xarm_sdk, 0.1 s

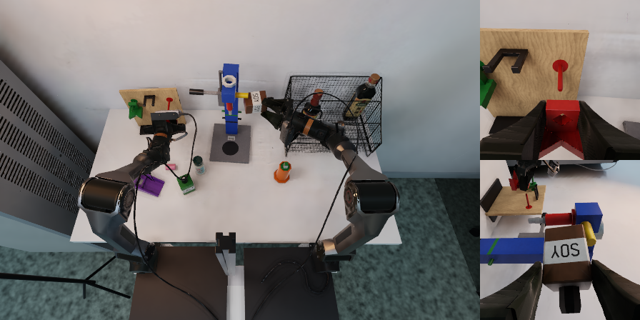R 408 -95 315, 49 87 -3, 1 3 100, 50. L 467 252 181, 93 5 -38, 5 -100 -1, 30. Camera -110 0 965, 46 -2 -89, 0 -100 2
right.set_servo_cartesian([408.0, -94.8, 314.8, 91.6, 0.3, 150.4])
right.set_gripper_position(429)
left.set_servo_cartesian([467.0, 251.8, 181.4, -178.4, -67.9, 1.3])
left.set_gripper_position(253)

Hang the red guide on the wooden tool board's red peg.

right.set_servo_cartesian([406.9, -114.2, 308.0, 92.5, 0.3, 145.8])
right.set_gripper_position(344)
left.set_servo_cartesian([466.9, 251.9, 181.4, -178.2, -68.0, 1.2])
left.set_gripper_position(133)
